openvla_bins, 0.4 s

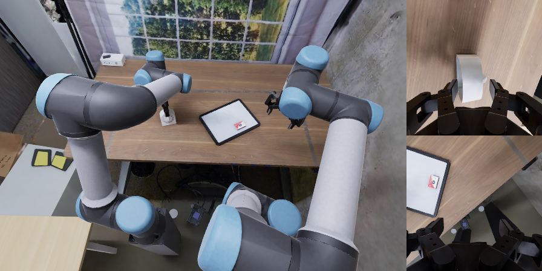R 286 -60 812, 0 50 87, 71 61 -35, 85. L -191 -128 1122, 6 73 68, 25 65 -72, 49. Camera 981, 2 -52 -85

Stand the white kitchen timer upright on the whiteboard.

128 128 128 128 128 128 255 127 129 129 128 128 128 147
